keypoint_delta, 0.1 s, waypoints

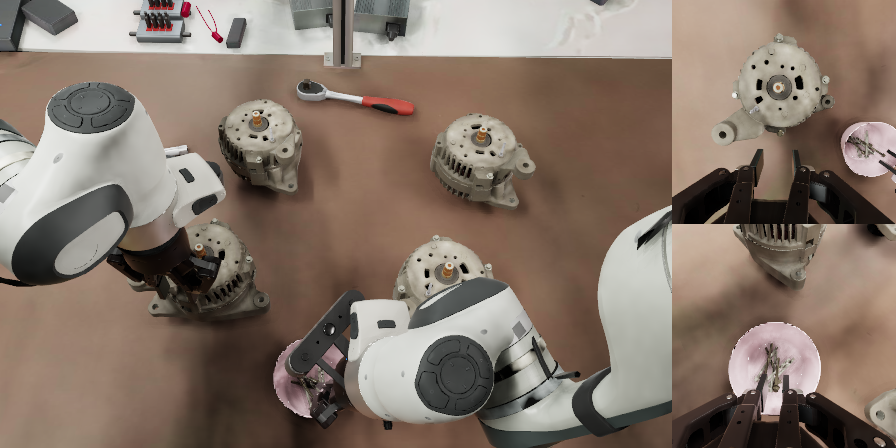R -8 840 272, -32 90 28, 64 0 77, 19. L -210 735 362, 0 100 1, 99 0 -17, 37. Camera 911, 0 84 54, 100 0 0

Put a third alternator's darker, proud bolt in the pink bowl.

R501482500473499469527499533 L501517506481500503519500496
